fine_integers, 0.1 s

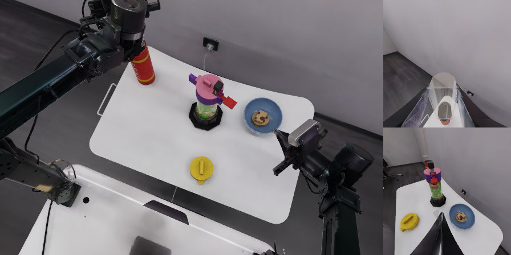R 338 -214 240, 51 79 -34, 84 -54 -1, 0. L 465 254 421, 80 55 -24, 57 -82 1, 50. Camera 75 -68 912, 28 10 -95, 34 -94 0
33799,-21381,23971,-19373,-10444,-13458,0,46475,25422,42114,-21263,-6718,-16622,5035

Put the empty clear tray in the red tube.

33800,-21380,23965,-19375,-10448,-13458,0,46459,25707,42886,-20664,-6585,-17104,859
